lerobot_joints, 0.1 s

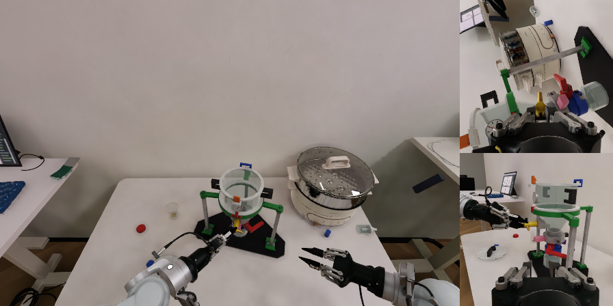R joints -59 7 -17 101 58 30 -32, 394 -214 200, 48 84 -26, 87 -50 0, 28. L joints 50 -44 26 -112 71 10 4, 465 -9 204, 73 -66 -19, 8 35 -93, 16. Camera 100 -9 833, 76 2 -65, 2 -100 -1
{"right_j1.pos": -59.3, "right_j2.pos": 7.3, "right_j3.pos": -17.3, "right_j4.pos": 101.0, "right_j5.pos": 58.5, "right_j6.pos": 29.9, "right_j7.pos": -31.7, "right_grip.pos": 31, "left_j1.pos": 50.0, "left_j2.pos": -44.2, "left_j3.pos": 25.7, "left_j4.pos": -111.6, "left_j5.pos": 71.2, "left_j6.pos": 10.2, "left_j7.pos": 3.9, "left_grip.pos": 17}

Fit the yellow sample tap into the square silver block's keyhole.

{"right_j1.pos": -59.3, "right_j2.pos": 7.3, "right_j3.pos": -17.3, "right_j4.pos": 101.0, "right_j5.pos": 58.5, "right_j6.pos": 29.9, "right_j7.pos": -31.7, "right_grip.pos": 33, "left_j1.pos": 47.2, "left_j2.pos": -43.6, "left_j3.pos": 27.7, "left_j4.pos": -114.9, "left_j5.pos": 78.2, "left_j6.pos": 11.3, "left_j7.pos": 14.0, "left_grip.pos": 0}
